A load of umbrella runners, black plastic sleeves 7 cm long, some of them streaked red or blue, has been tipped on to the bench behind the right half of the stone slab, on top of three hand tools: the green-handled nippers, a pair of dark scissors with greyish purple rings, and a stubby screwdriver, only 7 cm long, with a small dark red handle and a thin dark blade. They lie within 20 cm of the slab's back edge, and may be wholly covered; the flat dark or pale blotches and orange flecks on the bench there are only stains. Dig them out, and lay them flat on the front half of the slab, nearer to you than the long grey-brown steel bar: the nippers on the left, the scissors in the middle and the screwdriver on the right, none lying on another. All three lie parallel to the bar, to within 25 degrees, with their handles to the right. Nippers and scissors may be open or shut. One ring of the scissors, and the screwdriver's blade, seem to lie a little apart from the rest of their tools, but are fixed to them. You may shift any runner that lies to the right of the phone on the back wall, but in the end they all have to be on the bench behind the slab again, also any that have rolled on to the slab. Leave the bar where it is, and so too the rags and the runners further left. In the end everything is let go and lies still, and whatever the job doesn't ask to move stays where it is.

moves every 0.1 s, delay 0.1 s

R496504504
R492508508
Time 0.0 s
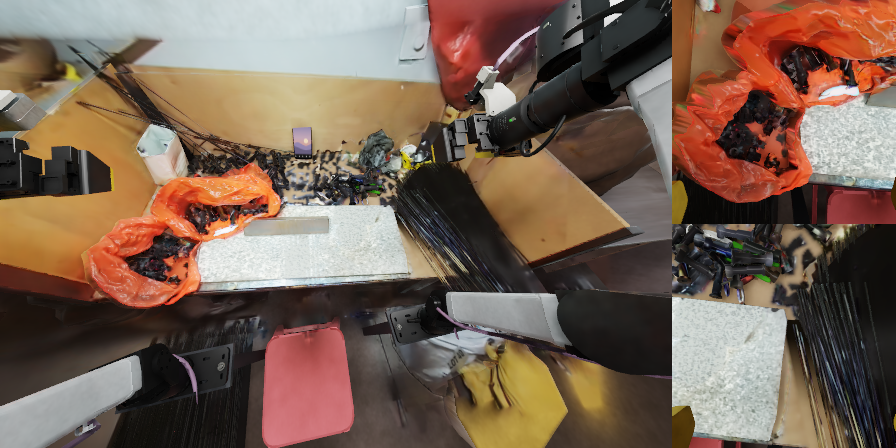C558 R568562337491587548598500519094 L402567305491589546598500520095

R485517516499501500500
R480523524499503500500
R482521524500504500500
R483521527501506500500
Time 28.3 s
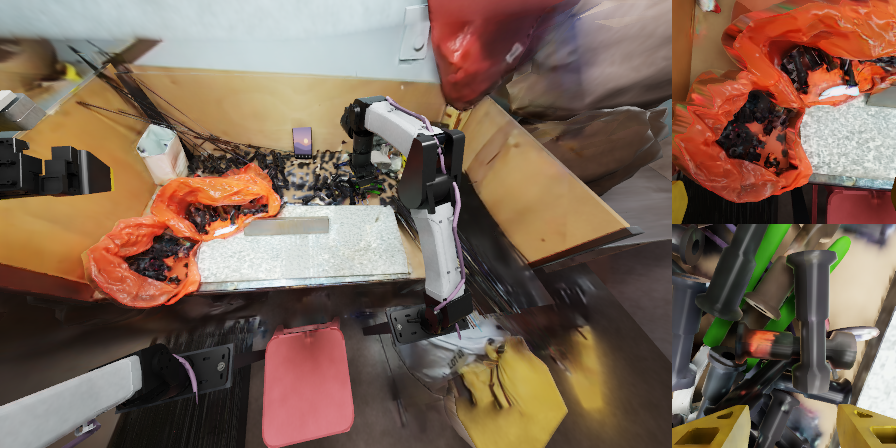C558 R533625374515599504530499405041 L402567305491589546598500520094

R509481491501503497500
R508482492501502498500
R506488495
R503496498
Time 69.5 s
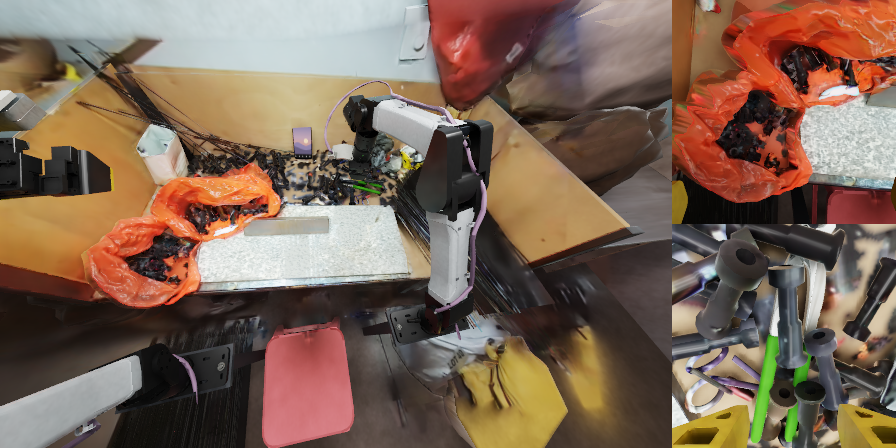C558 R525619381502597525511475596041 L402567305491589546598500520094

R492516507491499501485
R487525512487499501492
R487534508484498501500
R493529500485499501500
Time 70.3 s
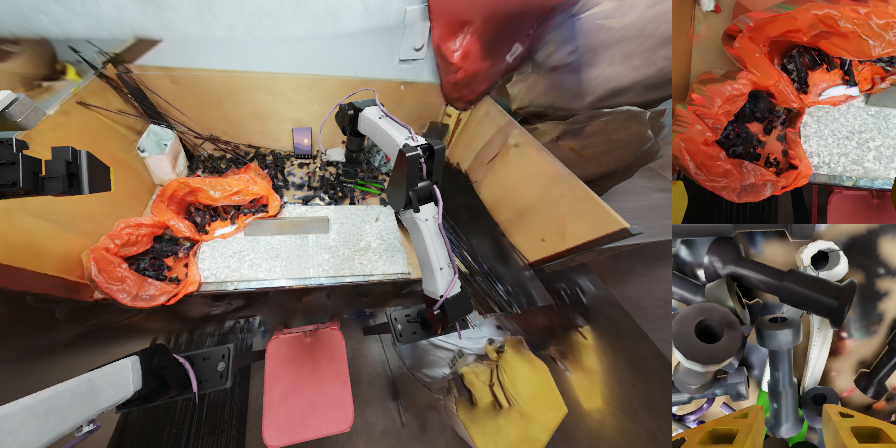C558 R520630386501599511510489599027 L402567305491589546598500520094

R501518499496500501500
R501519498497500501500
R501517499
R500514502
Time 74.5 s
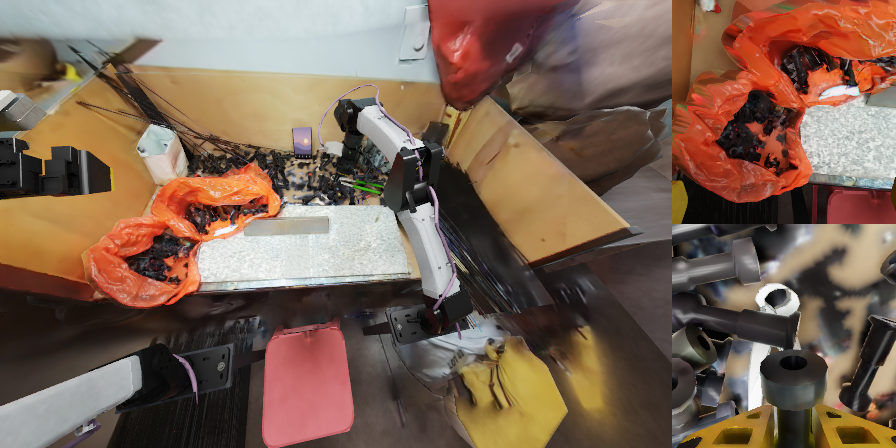C558 R514626392492597521533483593018 L402567305491589546598500520094

R462493519509524518490
R464495519509524519490
R464497520508524520490
R464498521508524520490
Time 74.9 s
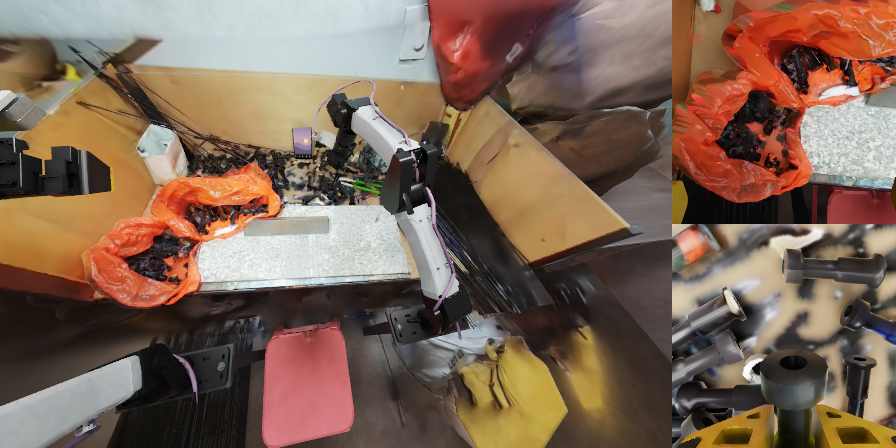C558 R506626397485594531555482582018 L402567305491589546598500520094

R462491522509524521490
R461493523509523522490
R461496522507522522490
R461498522507522523490
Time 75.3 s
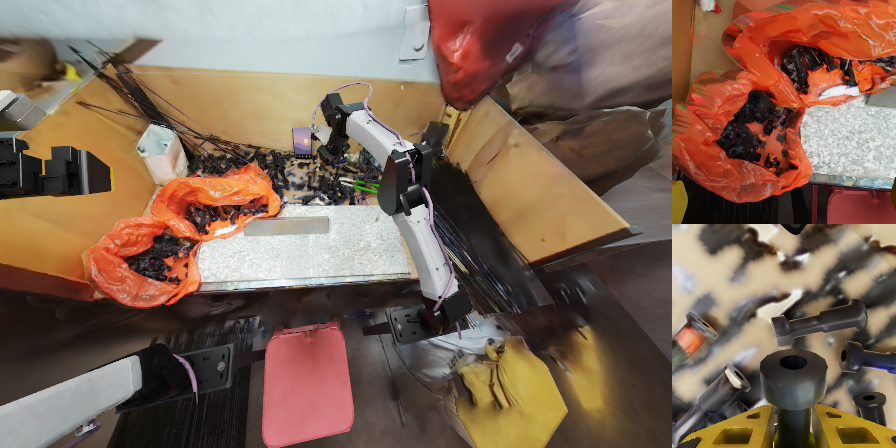C558 R498624403477588542574487567018 L402567305491589546598500520094

R462498522506522523490
R461494522507521525490
R461495523507520525490
R462497523507519525490
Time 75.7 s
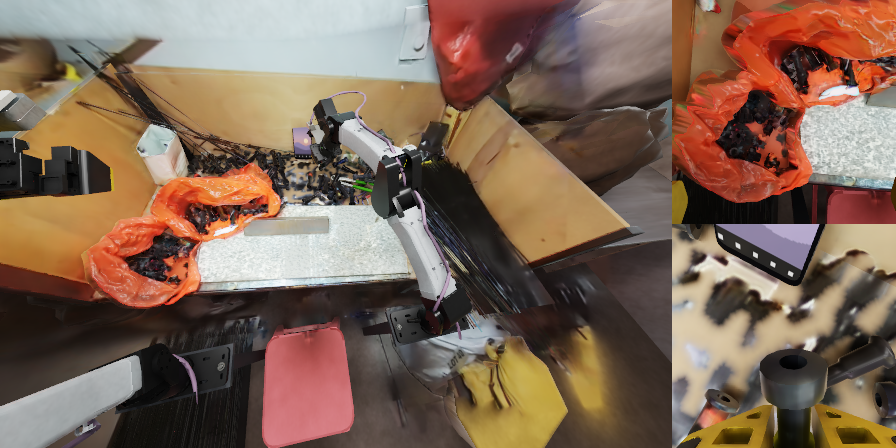C558 R491627408471582550587500550018 L402567305491589546598500520094

R469510518505515520490
R476519514504511515490
R483521509503507510490
R486523507502504506490
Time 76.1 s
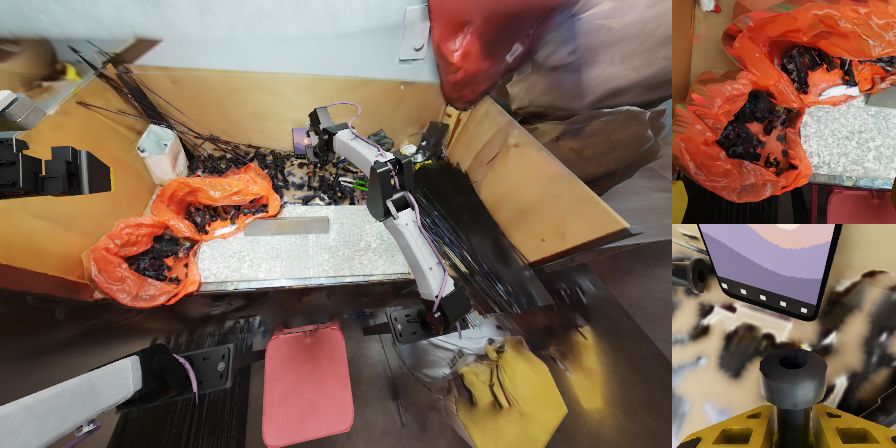C558 R486633412468577555591510539018 L402567305491589546598500520094

R488515505502502504490
R488506504502501504490
R490501502502501503514
R490502501501501503510
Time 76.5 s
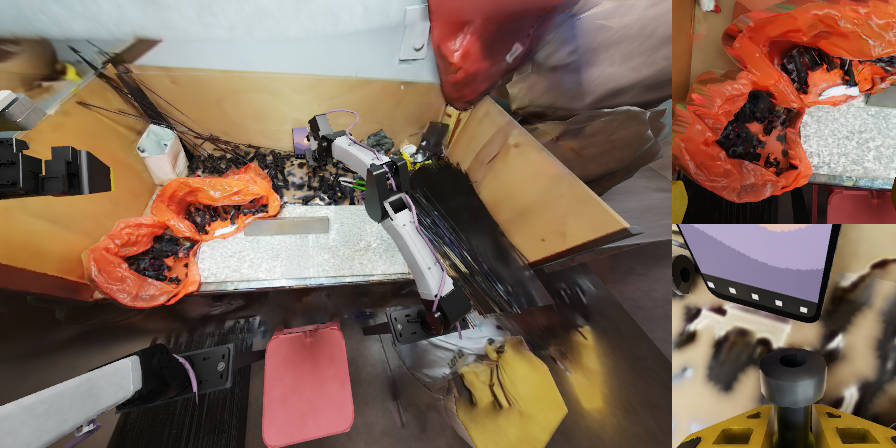C558 R486636413467576556592511538018 L402567305491589546598500520094

R491501500501501502508
R491499500502501502500
R492496500
R493496500
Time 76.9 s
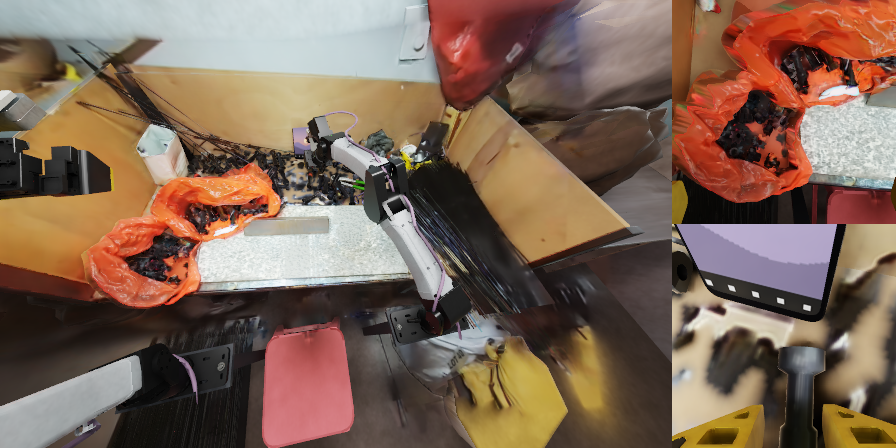C558 R484638413467576555592512538027 L402567305491589546598500520094

R496497501
R500498502
R502498502
R502499501
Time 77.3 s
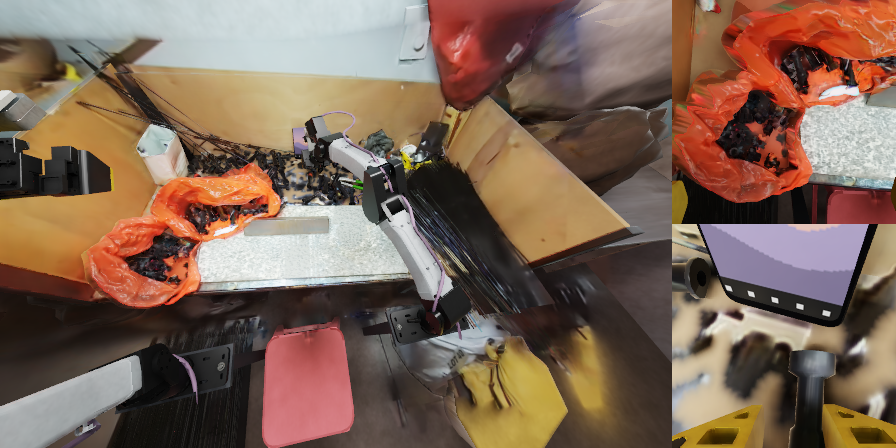C558 R483637412466575556592513538027 L402567305491589546598500520094

R503499501
R503498501
R502496502
R502496501
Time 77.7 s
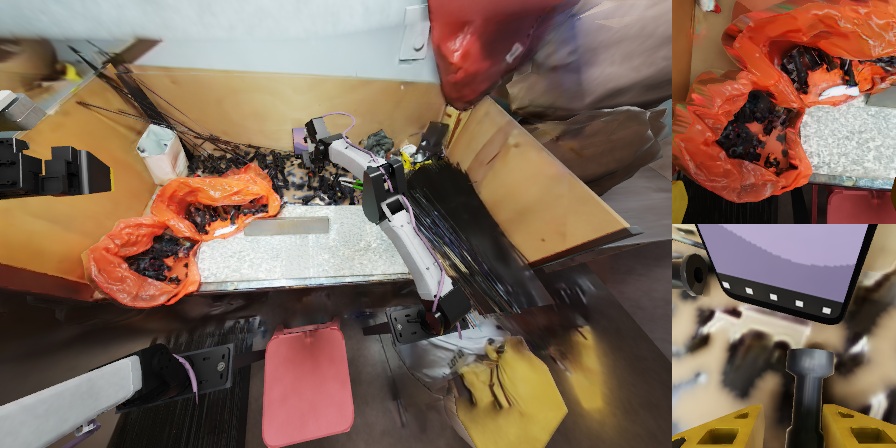C558 R483638412466575556592513538027 L402567305491589546598500520094

R501496501
R501496500
R501496500
R501496500
R500496500
R500496500
R501485498
R503474495
R511460484500499499500
R518446476500497497500
R533444472501489487500
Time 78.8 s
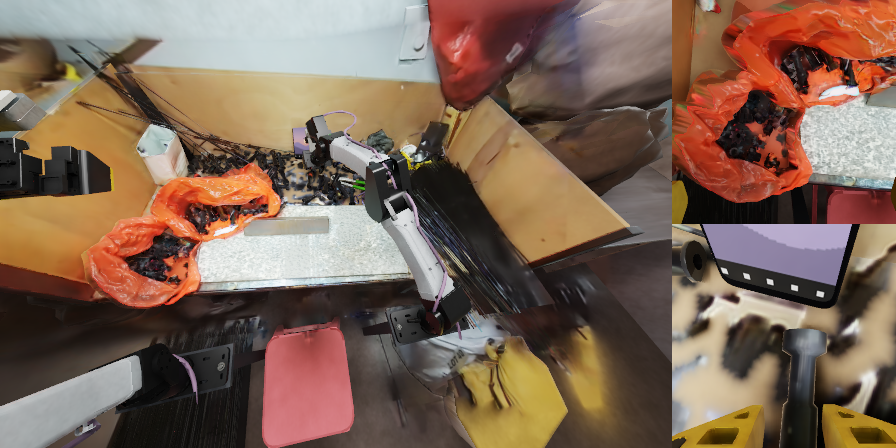C558 R486634406469580552592512537027 L402567305491589546598500520094

R541447475502481478500
R554468474498473468500
R564490471493469461500
R569504466487466458500
